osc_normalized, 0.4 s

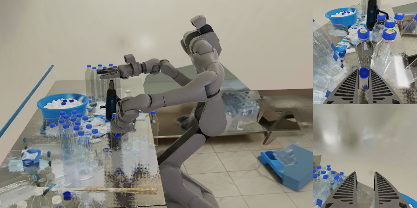R 391 -73 340, 94 35 -5, 35 -91 22, 50. L 296 253 114, 20 -69 -69, -97 -23 -5, 26. Base. Camera 219 1819 845, -7 -94 -34, -100 8 0

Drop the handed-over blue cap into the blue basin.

[-0.404, 0.362, -0.011, -0.189, -0.056, 0.140, 0.13, -0.022, -0.036, 0.790, -0.166, 0.112, 0.419, 0.73, 0.000, 0.000, 0.000]
